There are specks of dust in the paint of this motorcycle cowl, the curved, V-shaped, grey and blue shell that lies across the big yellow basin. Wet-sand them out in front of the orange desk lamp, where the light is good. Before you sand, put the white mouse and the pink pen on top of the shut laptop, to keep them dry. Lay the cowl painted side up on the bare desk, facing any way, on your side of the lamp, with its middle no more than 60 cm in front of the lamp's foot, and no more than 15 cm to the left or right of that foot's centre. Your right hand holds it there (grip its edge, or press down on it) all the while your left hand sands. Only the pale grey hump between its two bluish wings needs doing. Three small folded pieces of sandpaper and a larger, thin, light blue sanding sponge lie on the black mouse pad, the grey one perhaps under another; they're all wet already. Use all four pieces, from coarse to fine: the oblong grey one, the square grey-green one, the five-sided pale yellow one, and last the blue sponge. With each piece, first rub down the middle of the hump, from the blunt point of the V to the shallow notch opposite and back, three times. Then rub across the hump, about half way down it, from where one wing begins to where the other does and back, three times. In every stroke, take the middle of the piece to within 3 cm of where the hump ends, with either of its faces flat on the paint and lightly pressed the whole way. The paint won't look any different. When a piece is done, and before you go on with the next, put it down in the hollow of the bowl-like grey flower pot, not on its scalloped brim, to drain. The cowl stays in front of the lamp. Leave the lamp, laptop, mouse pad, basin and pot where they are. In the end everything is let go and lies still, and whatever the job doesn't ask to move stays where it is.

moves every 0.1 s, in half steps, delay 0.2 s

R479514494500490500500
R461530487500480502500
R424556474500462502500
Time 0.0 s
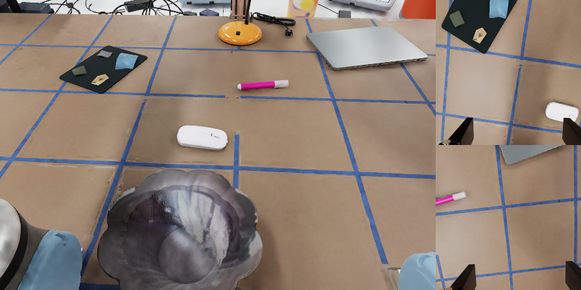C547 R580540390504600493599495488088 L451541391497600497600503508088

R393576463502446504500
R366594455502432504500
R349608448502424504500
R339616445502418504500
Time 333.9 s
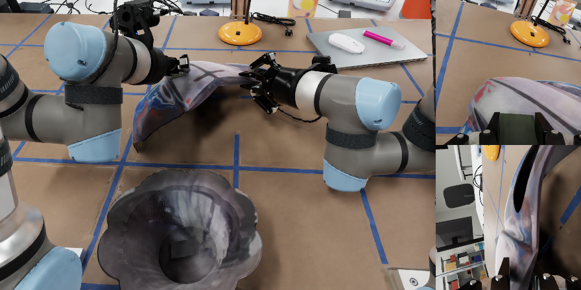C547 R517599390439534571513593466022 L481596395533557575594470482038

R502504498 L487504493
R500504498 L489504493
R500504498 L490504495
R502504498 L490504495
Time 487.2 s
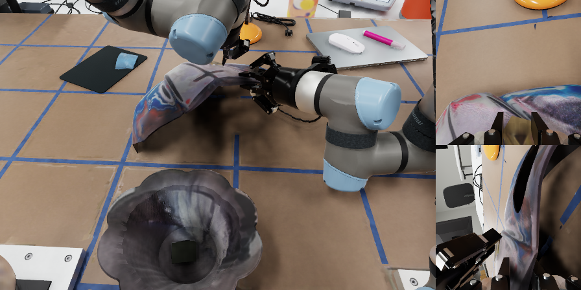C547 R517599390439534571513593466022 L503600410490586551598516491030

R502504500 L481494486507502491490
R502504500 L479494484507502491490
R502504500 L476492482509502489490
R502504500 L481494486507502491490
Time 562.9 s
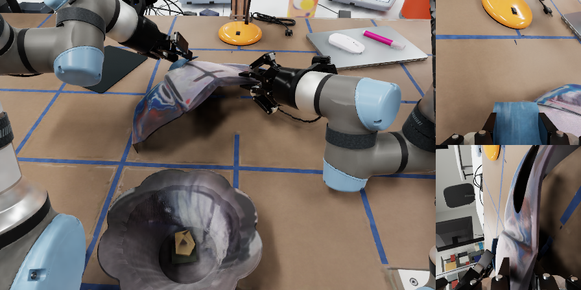C547 R517599390439534571513593466022 L483601416558568544581458458045

R502506498 L495508506494500495490
R502506498 L495508506494500495490
R502506498 L495508506494500497490
R502506498 L495508506494500497490
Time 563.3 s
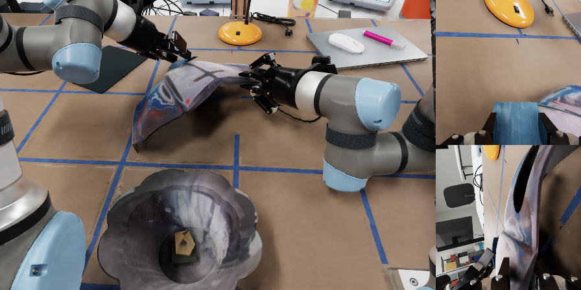C547 R517599390439534571513593466022 L482602417560568542580455459045

R502506500 L495508506494500497490
R502506498 L496508504
R502506498 L496508504
R502506498 L496506504496498496490
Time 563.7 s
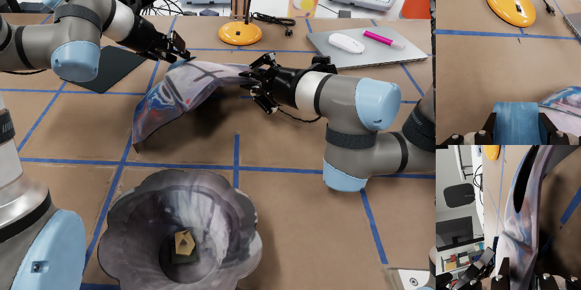C547 R517599390439534571513593466022 L481603418561568540579453460045

R502506498 L496506504
R502506498 L496506504
R502506498 L496506504496500496490
R502506500 L496506504
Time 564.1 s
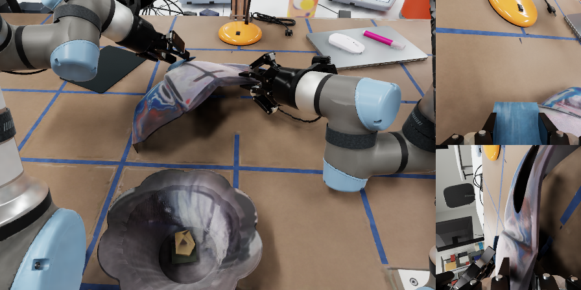C547 R517599390439534571513593466022 L481604419562568539578451461045

R502506498 L496508504496500496490
R502506498 L496506502
R502506498 L498506502
R502506498 L498504500
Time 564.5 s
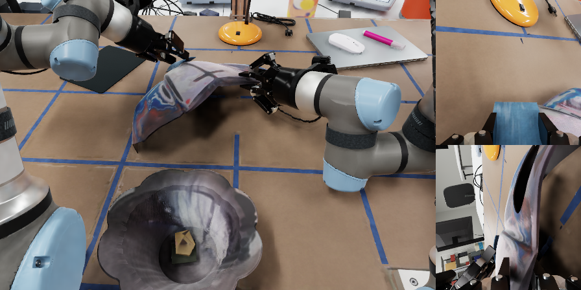C547 R517599390439534571513593466022 L480604420563568538578450462045

R502506498
R502506498
R502506500
R502506498
R502506498
R502506498
R502506498
R502506498
R502506498
R502506498
R502506498 L502498498
R502506498 L504494496
R502506500 L507490491502500504490
R502506498 L511486485504500506490
R502506498 L514482481509500507490
R502506498 L518480478511502509490
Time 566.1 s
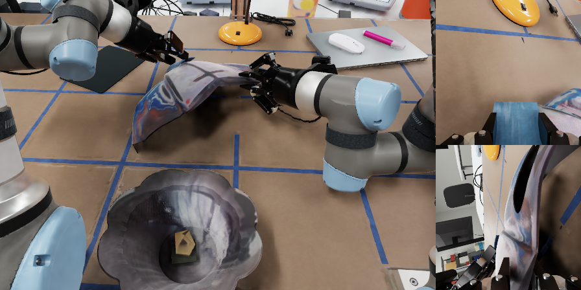C547 R517599390439534571513593466022 L480604419563568538578449463045

R502506498 L514484481511502507490
R502506498 L516484481511502507490
R502506498 L516486479513502509490
R502506498 L518484476515500511490
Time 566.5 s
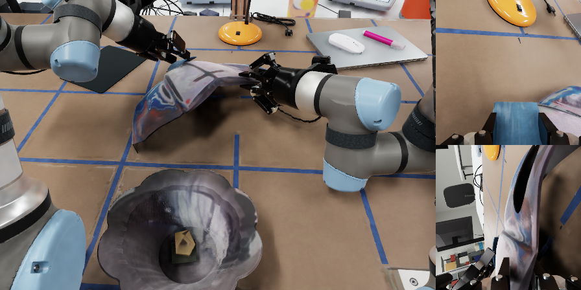C547 R517599390439534571513593466022 L481603418561569540579453461045

R502506498 L520484474517500511490
R502506498 L516488479513500509490
R502506500 L516488479513500509490
R502506498 L516488477515502509490
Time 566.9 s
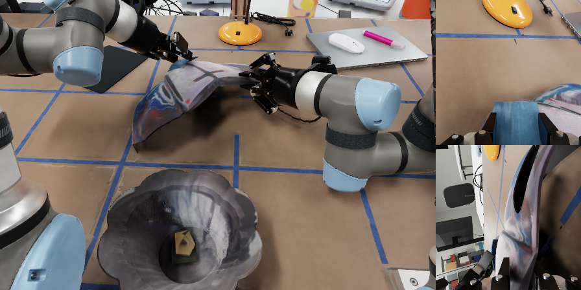C547 R517599390439534571513593466022 L483601415558569544581459458045

R502506498 L514490481511502507490
R502506498 L516490479513502509490
R502506498 L518490476513502509490
R502506498 L518492478511502507490
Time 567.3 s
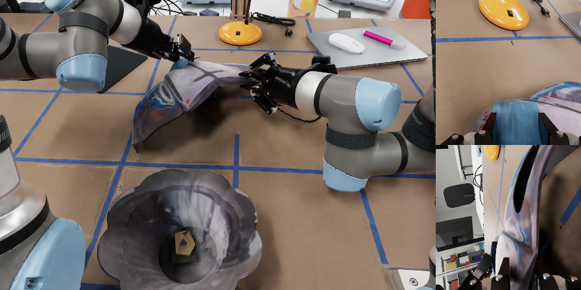C547 R517599390439534571513593466022 L484600413555568548582464456045

R502506498 L520490476511502507490
R502506498 L520490474511502507490
R502506498 L518492476508502505490
R502506498 L520492474508500505490
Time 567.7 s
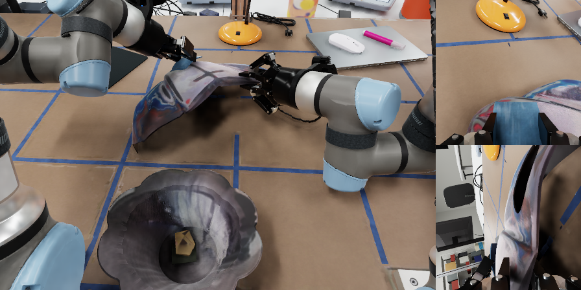C547 R517599390439534571513593466022 L486599412553567551583469454045

R502506498 L520490474508500505490
R502506498 L520490474508500505490
R502506498 L522490472509500507490
R502506498 L522490472507502507490
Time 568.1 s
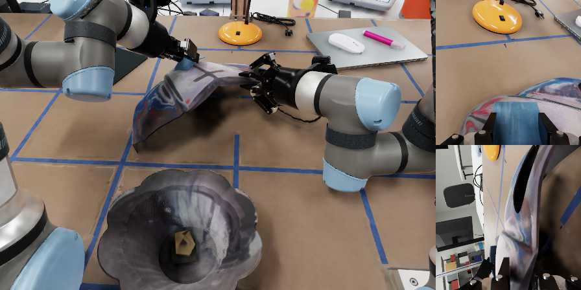C547 R517599390439534571513593466022 L487597409551567554584473453045

R502506498 L522490470506502505490
R502506498 L518492474506502505490
R502506500 L520492474506502503490
R502506500 L520492474506500503490
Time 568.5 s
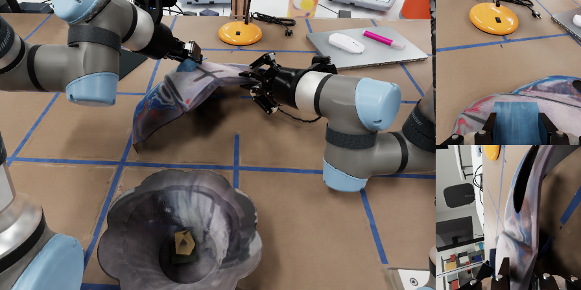C547 R517599390439534571513593466022 L489596406550566556585477452045

R502506498 L520492472506500503490
R502506498 L520492474506500503490
R502506498 L520492472506500503490
R502506498 L520492472506502505490
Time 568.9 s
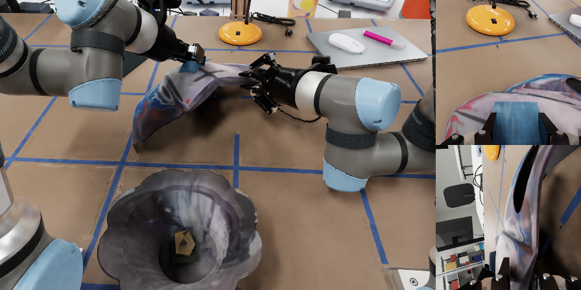C547 R517599390439534571513593466022 L491595404548566558585480452045

R502506498 L520492472506502505490
R502506498 L520494474504502504490
R502506498 L520494472504502504490
R502506498 L520494472
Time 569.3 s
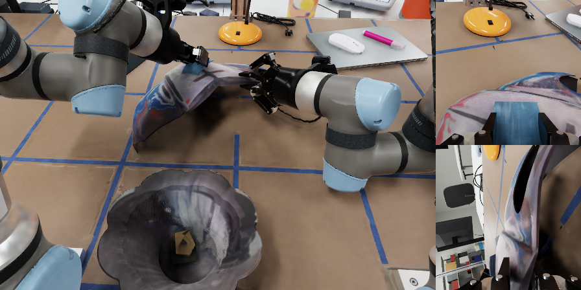C547 R517599390439534571513593466022 L493595401547565560585483451045

R502506500 L522492470504500504490
R502506500 L522492470
R502506498 L518494476
R502506498 L518494476504500502490
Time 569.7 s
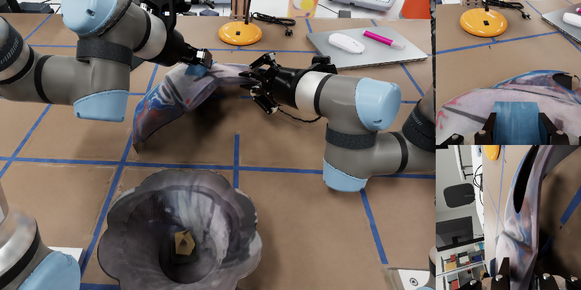C547 R517599390439534571513593466022 L495594398546565561586485450045

R502506498 L518494474504500502490
R502506498 L520494472504502504490
R502506498 L518494472
R502506498 L520494472506502503490
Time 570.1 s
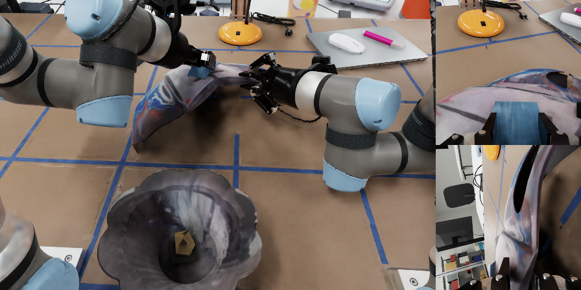C547 R517599390439534571513593466022 L497593396546564562586487451045

R502506500 L520492472506500505490
R502506500 L518492474506500505490
R502506500 L518492474508500505490
R502506498 L518492474511500507490
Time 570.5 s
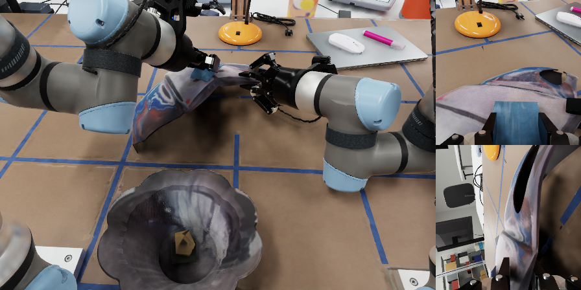C547 R517599390439534571513593466022 L499593393545564563586489450045

R502506498 L516494479508500505490
R502506498 L516496477510502505490
R502506498 L516498477511502507490
R502506498 L514498481508502505490
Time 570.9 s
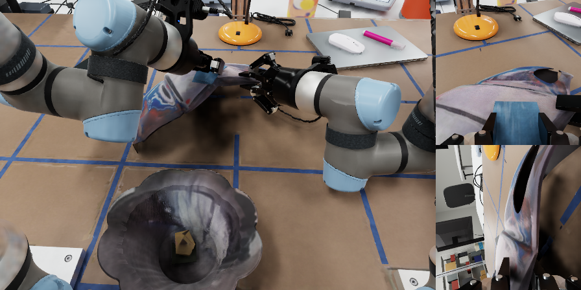C547 R517599390439534571513593466022 L501592390543562565586493450045

R502506498 L512498481506500505490
R502506498 L513500483506500503490
R502506498 L507500489
R502506498 L502500498
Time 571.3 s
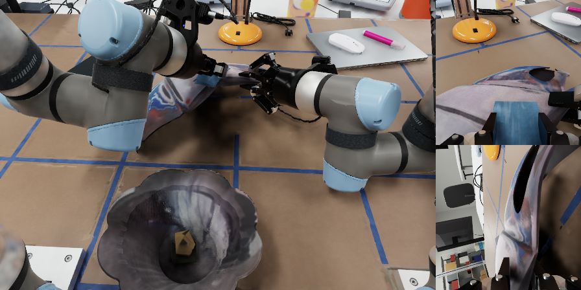C547 R517599390439534571513593466022 L502592388542561567586497449045

R502506498 L495500506498500498490
R502506500 L491500513496500496490
R502506500 L486500519492500495490
R502506498 L482502524492500495490
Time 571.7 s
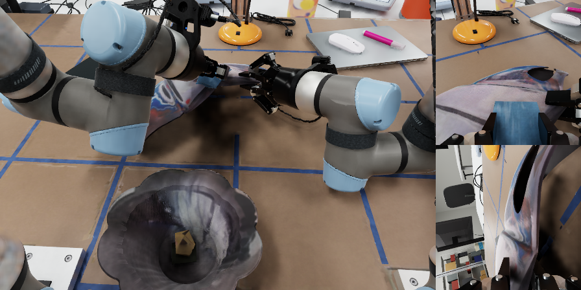C547 R517599390439534571513593466022 L503592387542560568586498449045

R502506498 L484500521492500495490
R502506498 L484502521492500495490
R502506498 L484502521492500495490
R502506498 L486500521494500495490
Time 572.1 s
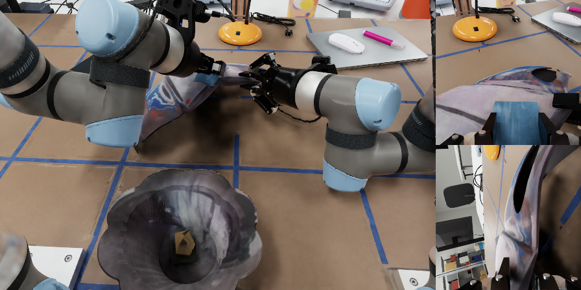C547 R517599390439534571513593466022 L501592390543562566586494449045

R502506498 L484502521494500497490
R502506498 L484502523496500496490
R502506498 L482502526496500496490
R502506498 L484502523
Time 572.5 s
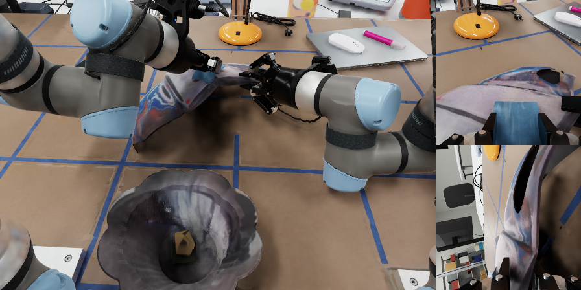C547 R517599390439534571513593466022 L499593392544563564586491449045

R502506498 L484504525496500496490
R502506500 L482504526
R502506498 L482504526496500496490
R502506498 L482506526
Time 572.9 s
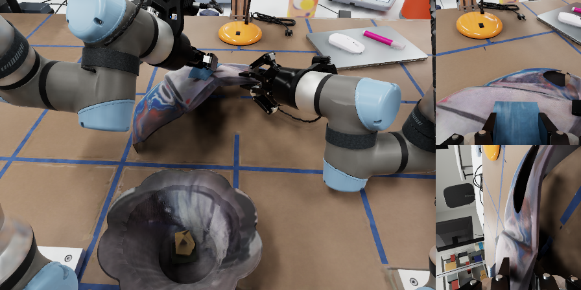C547 R517599390439534571513593466022 L497593395545564562586489450045

R502506498 L486504521
R502506498 L486504521496500498490
R502506498 L486504521496500496490
R502506498 L484504523496500496490
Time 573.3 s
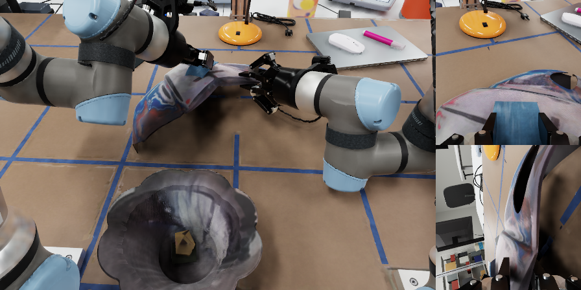C547 R517599390439534571513593466022 L495594398546564561586487450045

R502506498 L484504521
R502506498 L484506523496500496490
R502506498 L484506523494500497490
R502506498 L482506526494500497490
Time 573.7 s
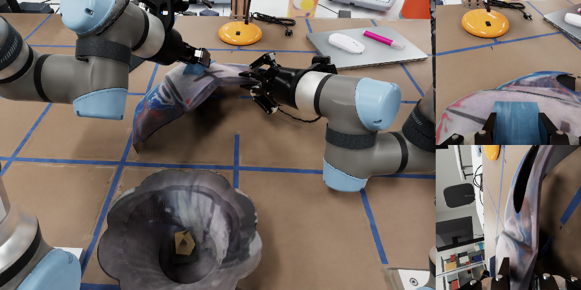C547 R517599390439534571513593466022 L494594400547565560585485450045

R502506500 L484506521494500497490
R502506500 L484506523494500497490
R502506498 L484506523496500496490
R502506498 L484508523494500495490
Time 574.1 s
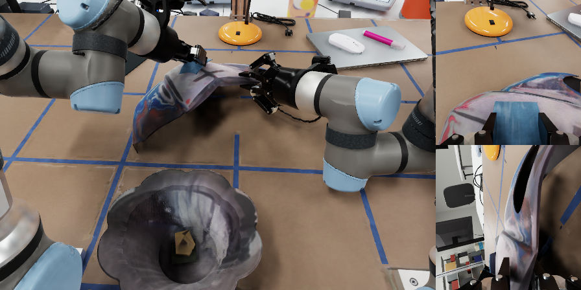C547 R517599390439534571513593466022 L492595403548565559585482451045

R502506498 L486506521496500496490
R502506498 L486506521494500495490
R502506498 L486506521494500495490
R502506498 L486506521494500495490
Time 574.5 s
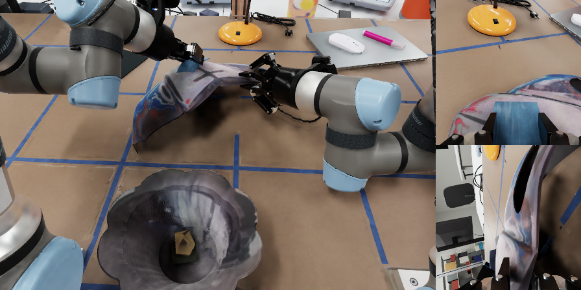C547 R517599390439534571513593466022 L490596406549566557585479451045

R502506498 L484508523494500495490
R502506498 L484508523492500495490
R502506498 L486508521492500495490
R502506498 L486508521489500493490
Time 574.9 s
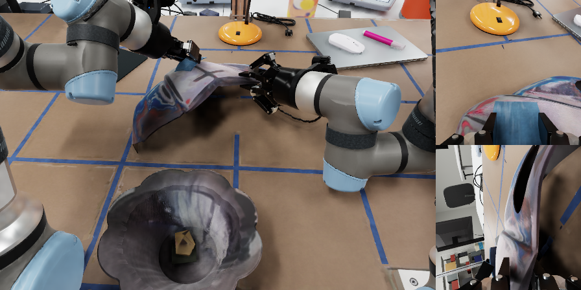C547 R517599390439534571513593466022 L488597408551566555584476452045

R502506498 L486508521489498493490
R502506498 L487508517491498493490
R502506498 L488508519489498493490
R502506498 L486510519487500491490
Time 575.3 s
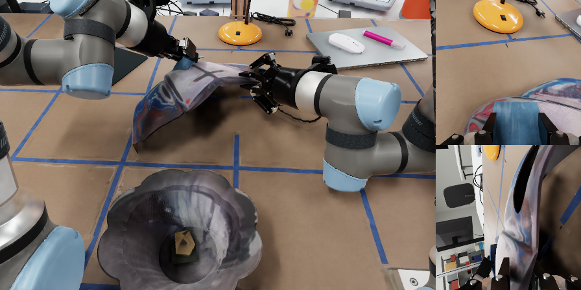C547 R517599390439534571513593466022 L486598411552567552584472453045

R502506498 L489508517489500493490
R502506498 L487508517489500491490
R502506498 L487508517489500491490
R502506498 L489506515489500493490
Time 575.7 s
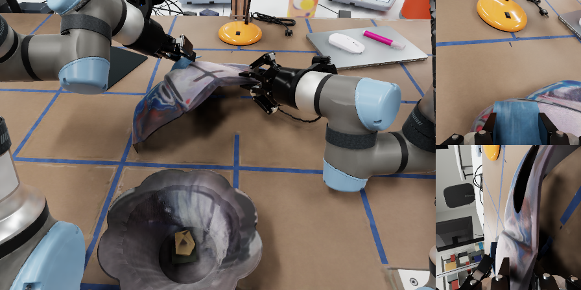C547 R517599390439534571513593466022 L485599413554568549583467455045

R502506498 L491508515489500491490
R502506500 L491508515489500493490
R502506498 L491508513489500493490
R502506498 L493506511492500495490
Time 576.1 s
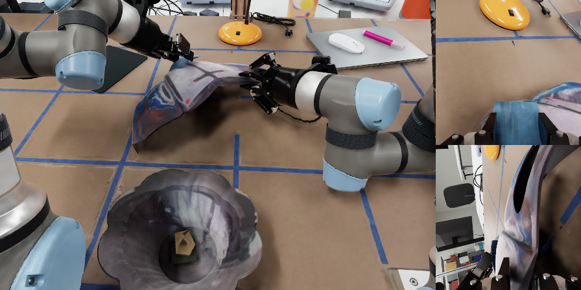C547 R517599390439534571513593466022 L483600415557568546582462457045

R502506498 L493506511492500495490
R502506498 L493506511494500495490
R502506498 L493506511494500495490
R502506498 L495506510494500495490
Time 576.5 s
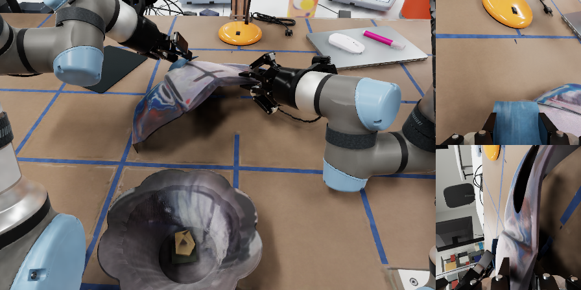C547 R517599390439534571513593466022 L482601416558569543581458458045

R502506498 L495506508494500495490
R502506500 L495506508494500495490
R502506498 L495506506496500496490
R502506498 L497504506496500496490
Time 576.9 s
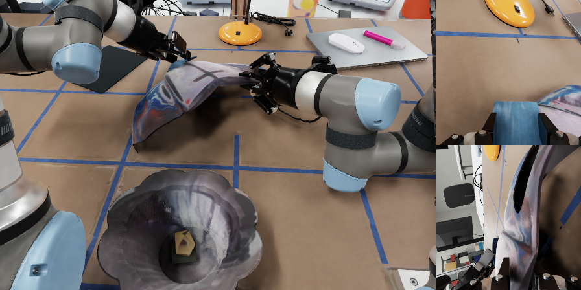C547 R517599390439534571513593466022 L482602417560569541580455460045

R502506498 L497504506
R502506498 L497504506496500496490
R502506498 L497504506
R502506498 L497504506496500496490
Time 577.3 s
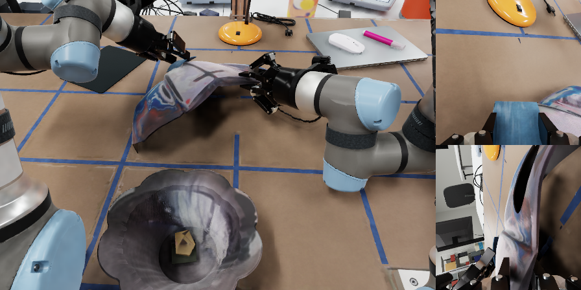C547 R517599390439534571513593466022 L481603418561568540579453461045

R502506498 L496504504
R502506498 L496504504
R502506498 L496504504496500498490
R502506498 L497504506
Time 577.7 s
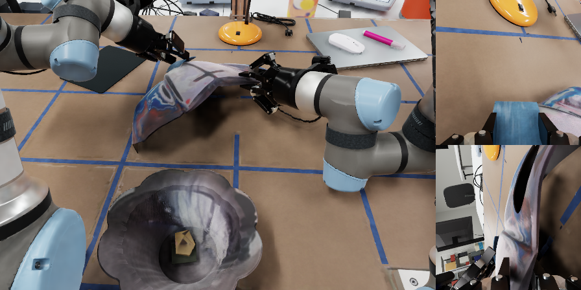C547 R517599390439534571513593466022 L481604419562568539578451462045

R502506498 L497504506496500496490
R502506498 L498504504
R502506498 L498502504
R502506500
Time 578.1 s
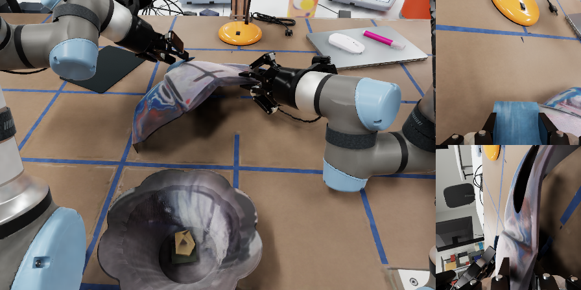C547 R517599390439534571513593466022 L480604419562568538578450463045

R502506498
R502506498
R502506498
R502506498
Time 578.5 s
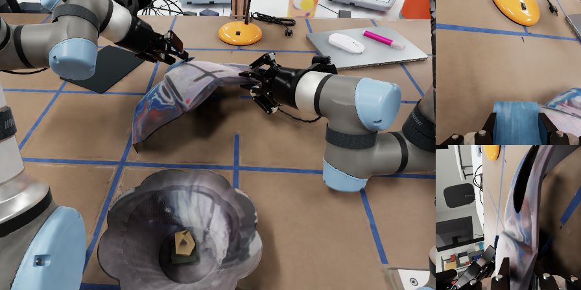C547 R517599390439534571513593466022 L480604420563568537577449463045

R502506498
R502506498
R502506498 L502500500
R502506498
R502506498
R502506500
R502506498 L494484504500498502490
R502506498 L487468509502498502490
R502506498 L483458483510488505490
R502506498 L478450456519478508490
R502506498 L474444406533462515490
R502506498 L475440366544448520490
R502506498 L477444349548446520490
